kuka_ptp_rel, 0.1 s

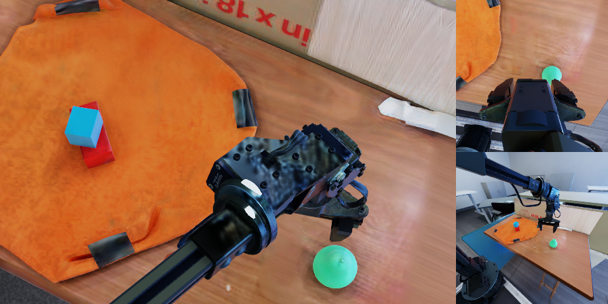R joints -19 3 15 0 69 -36, 288 -106 102, 2 0 -100, 27 -96 1, 55. Camera 99 -131 743, 31 16 -94, 45 -89 0

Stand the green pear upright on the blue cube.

PTP_REL {A1 -0.88, A2 0.66, A3 -0.43, A4 0.02, A5 -0.33, A6 -1.38}
GRIP(55.7)
